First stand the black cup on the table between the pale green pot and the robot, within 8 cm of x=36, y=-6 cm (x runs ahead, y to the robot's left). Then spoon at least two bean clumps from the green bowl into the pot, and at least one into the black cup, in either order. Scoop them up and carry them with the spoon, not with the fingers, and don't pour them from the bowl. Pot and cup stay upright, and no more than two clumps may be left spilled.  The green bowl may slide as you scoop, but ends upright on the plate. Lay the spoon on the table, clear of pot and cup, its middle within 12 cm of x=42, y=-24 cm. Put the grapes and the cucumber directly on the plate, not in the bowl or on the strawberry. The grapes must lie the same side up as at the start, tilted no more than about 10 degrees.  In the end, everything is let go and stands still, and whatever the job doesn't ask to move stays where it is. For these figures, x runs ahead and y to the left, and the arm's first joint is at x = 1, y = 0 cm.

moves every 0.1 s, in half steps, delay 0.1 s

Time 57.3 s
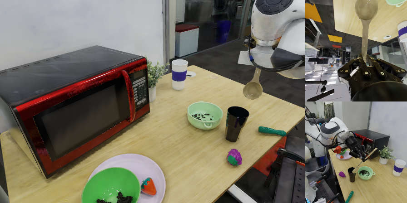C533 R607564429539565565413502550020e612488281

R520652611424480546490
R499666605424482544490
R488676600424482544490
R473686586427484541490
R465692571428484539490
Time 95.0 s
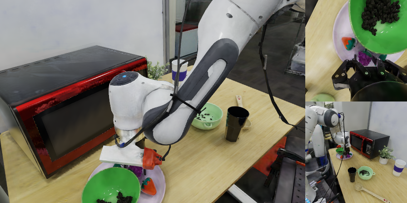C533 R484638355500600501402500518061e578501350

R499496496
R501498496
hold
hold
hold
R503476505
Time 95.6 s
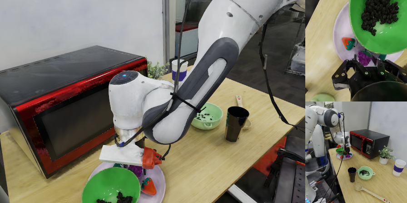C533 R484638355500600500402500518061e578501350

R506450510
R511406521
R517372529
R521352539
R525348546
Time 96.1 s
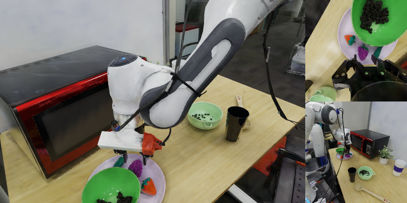C533 R485622359501600499402501518061e584494349

R525368548
R521390547
R515424537
R509450527
R503478513
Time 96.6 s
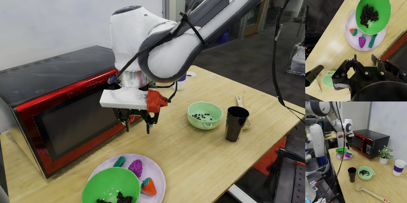C533 R488601367501600500402501518061e593484347

R498494506
R496502501
R496502501
R495502503
R495502503
R495502503
R495502503
R493502502
R494502500
R494502500
R494502500
R494502500
R494502500
R494502500
R494502500
R496502501
hold
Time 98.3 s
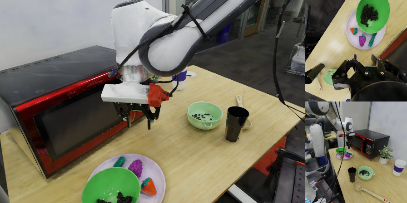C533 R488600368500600500402500518061e594483346

hold
hold
hold
hold
hold
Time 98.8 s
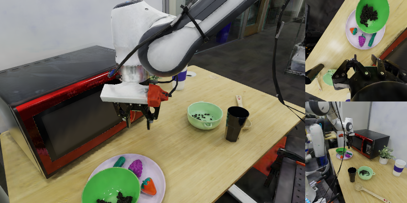C533 R488600368500600500402500518061e594484347

hold
hold
hold
hold
hold
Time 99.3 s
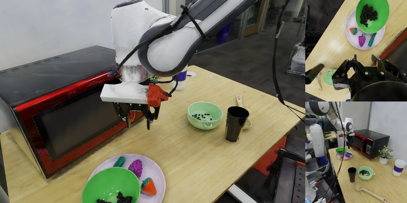C533 R488600368500600500402500518061e594484347

hold
hold
hold
hold
hold
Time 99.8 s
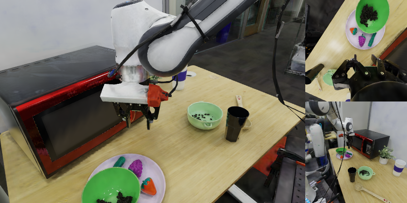C533 R488600368500600500402500518061e594484347

done
